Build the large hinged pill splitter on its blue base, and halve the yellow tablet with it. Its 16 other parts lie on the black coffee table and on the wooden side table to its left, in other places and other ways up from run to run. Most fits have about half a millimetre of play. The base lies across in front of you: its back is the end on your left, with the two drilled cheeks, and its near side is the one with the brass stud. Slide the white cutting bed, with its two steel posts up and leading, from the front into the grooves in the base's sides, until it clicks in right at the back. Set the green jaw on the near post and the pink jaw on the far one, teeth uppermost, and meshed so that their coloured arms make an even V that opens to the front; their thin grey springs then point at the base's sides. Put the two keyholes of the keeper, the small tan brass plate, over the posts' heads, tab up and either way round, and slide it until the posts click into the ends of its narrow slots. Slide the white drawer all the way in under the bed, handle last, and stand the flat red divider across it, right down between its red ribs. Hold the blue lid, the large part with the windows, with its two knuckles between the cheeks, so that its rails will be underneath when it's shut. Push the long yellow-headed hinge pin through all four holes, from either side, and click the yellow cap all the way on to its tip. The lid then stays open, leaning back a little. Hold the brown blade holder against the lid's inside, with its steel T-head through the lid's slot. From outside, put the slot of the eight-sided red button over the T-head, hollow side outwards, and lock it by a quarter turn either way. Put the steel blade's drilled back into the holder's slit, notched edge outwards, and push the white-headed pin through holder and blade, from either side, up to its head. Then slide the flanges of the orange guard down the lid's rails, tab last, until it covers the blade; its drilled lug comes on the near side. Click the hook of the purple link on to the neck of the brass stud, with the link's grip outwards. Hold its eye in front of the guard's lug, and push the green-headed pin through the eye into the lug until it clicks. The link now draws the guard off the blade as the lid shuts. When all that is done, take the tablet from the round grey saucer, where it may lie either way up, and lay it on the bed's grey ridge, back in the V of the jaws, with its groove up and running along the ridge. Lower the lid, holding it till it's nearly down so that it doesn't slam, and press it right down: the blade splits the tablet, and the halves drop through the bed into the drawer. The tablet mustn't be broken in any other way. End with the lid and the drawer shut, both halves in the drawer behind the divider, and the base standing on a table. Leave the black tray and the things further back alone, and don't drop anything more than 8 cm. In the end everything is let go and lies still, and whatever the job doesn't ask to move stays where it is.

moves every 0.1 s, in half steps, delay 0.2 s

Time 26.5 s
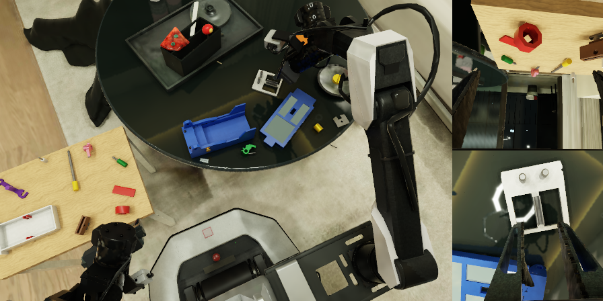C570 R540670371458588522545499589027 L439666261473578556413505450099

R486524502
R489508500
hold
hold
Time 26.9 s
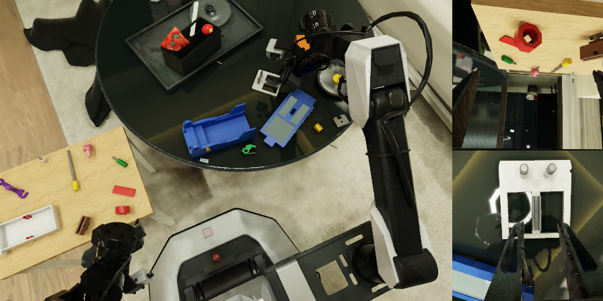C570 R540676372453586519536498593027 L439666261473578556413505450099

hold
hold
hold
R495512502498500499500
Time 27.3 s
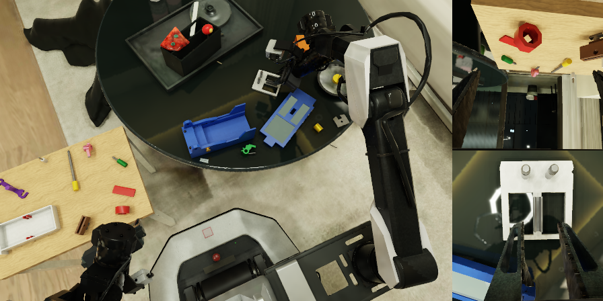C570 R540677372453586519535498594027 L439666261473578556413505450099

R489522504
R487526505498502499500
R492522499
R493516501
R491512505
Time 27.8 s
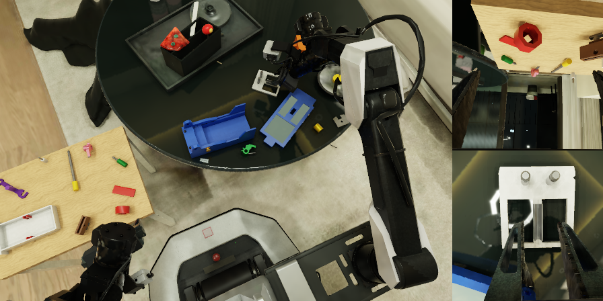C570 R538679372453586519535499594027 L439666261473578556413505450099

R490512507
R491516505498500499500
R492516503
R495514502
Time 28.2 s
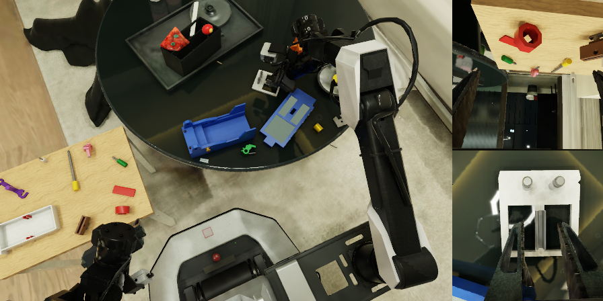C570 R537681373452586519535499594027 L439666261473578556413505450099

R496510500
R497504501
hold
hold
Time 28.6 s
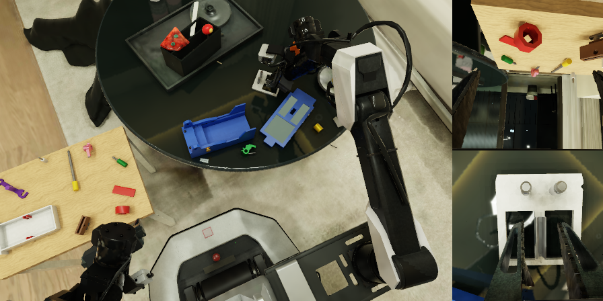C570 R536683373452586518535500594027 L439666261473578556413505450099

R500500500498500499473
R500500500498500499473
R500502500501500498487
R501502498500500500492
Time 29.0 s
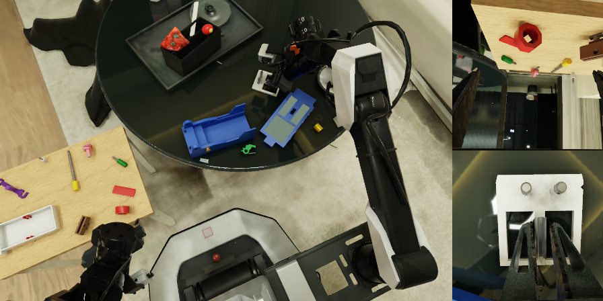C570 R536683373453586518535500594011 L439666261473578556413505450099

R501502498500500500492
R501502498500500500492
hold
hold
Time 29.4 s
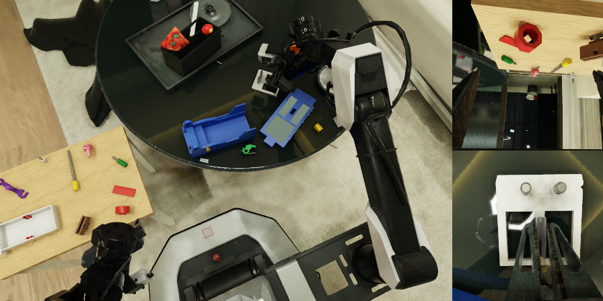C570 R536683374453586518535499594009 L439666261473578556413505450099

hold
hold
R500486500
R499470502
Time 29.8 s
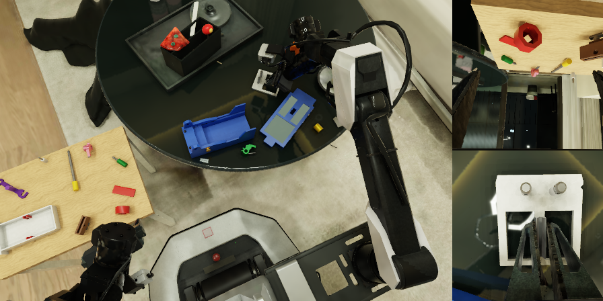C570 R536683374453586519535499594009 L439666261473578556413505450099

R495448476503482499492
R491432450505464498492
R488430409503446499492
R487436387502432501492
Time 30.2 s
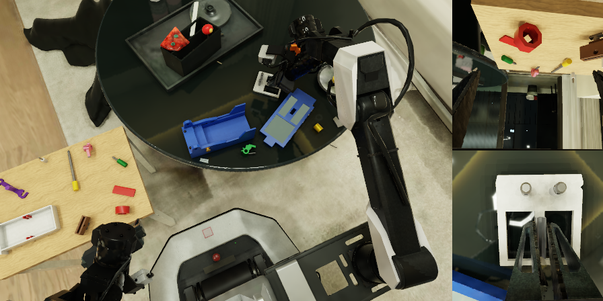C570 R536680369453587513527500596009 L439666261473578556413505450099

R490466375497430501492
R491490378498432504492
R490512423498460504492
R488524468497488503492
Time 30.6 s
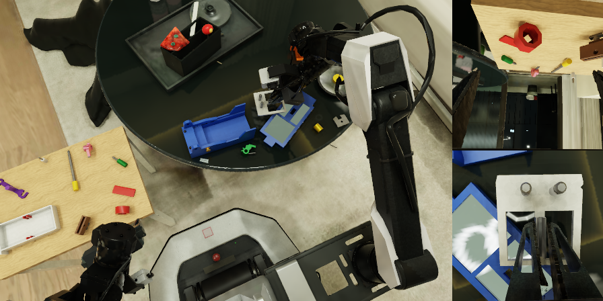C570 R534672347452587491479499598009 L439666261473578556413505450099

R490516498
R496506500
R497498501
R497494503
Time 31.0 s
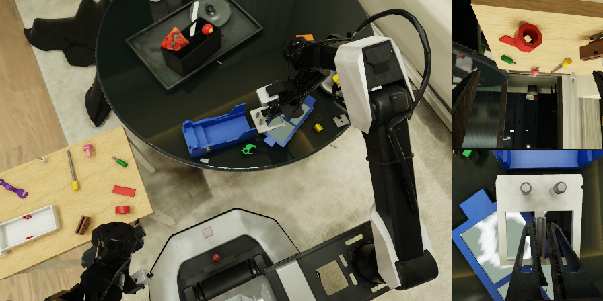C570 R533676340453587483467501595009 L439666261473578556413505450099

R498494505
R498494504
R498494504
R499496502
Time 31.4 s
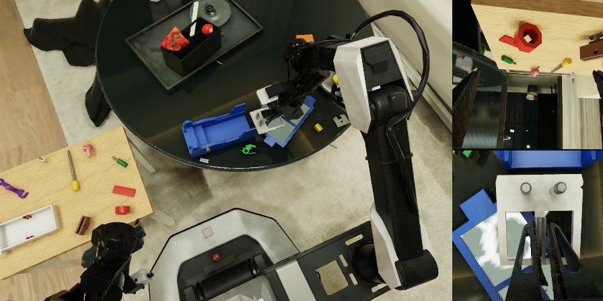C570 R533677339453586482467502595009 L439666261473578556413505450099

hold
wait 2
R495496502
R489494504
R487492505
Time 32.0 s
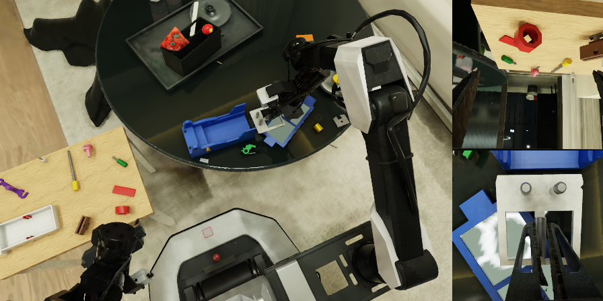C570 R533676340453586483467501595009 L439666261473578556413505450099

R486496502
R491498500
R496502498
R499504497
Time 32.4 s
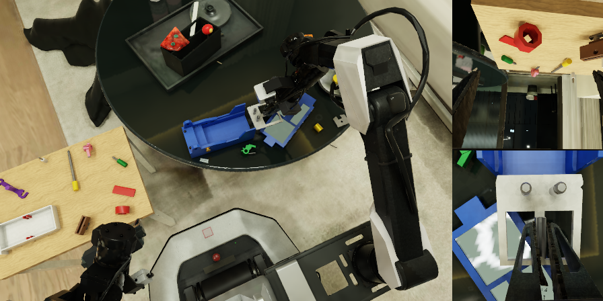C570 R530673341452586484467499594009 L439666261473578556413505450099

R499504497
R499504497
hold
hold
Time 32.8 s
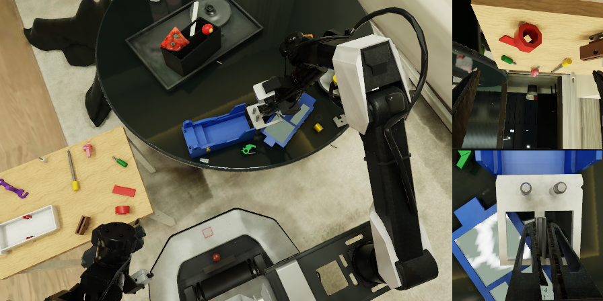C570 R530673341452586484467499594009 L439666261473578556413505450099

hold
R501504498
R500508496497498501492
R500508496
R501506498
hold
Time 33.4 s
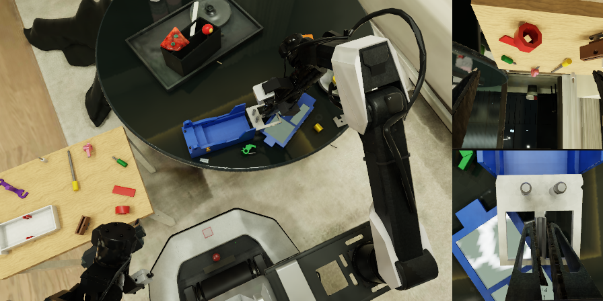C570 R530674341452586483467501594009 L439666261473578556413505450099

hold
hold
R498498499503502499492
R494496499
R491496496
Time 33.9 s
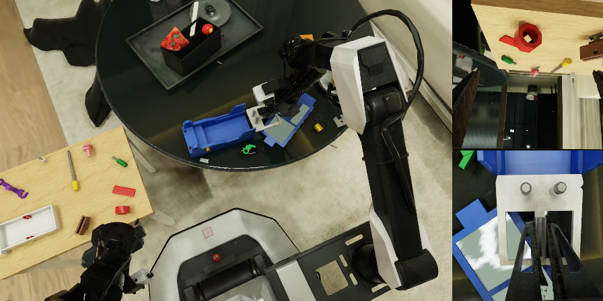C570 R530675340452586482467501594009 L439666261473578556413505450099

R488496497
R486498496
R485500494
R491500496
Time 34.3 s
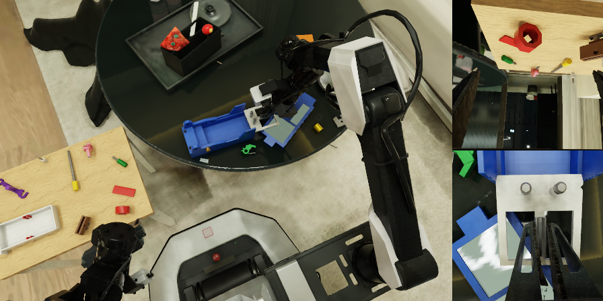C570 R528675340452586483467501595009 L439666261473578556413505450099

R491500496
R489500495
R491500496
R496498498
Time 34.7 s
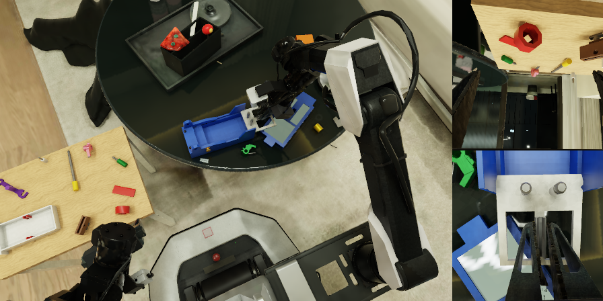C570 R526675339452586483467501595009 L439666261473578556413505450099

hold
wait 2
R489500495
R477500492503500499492
R467502490
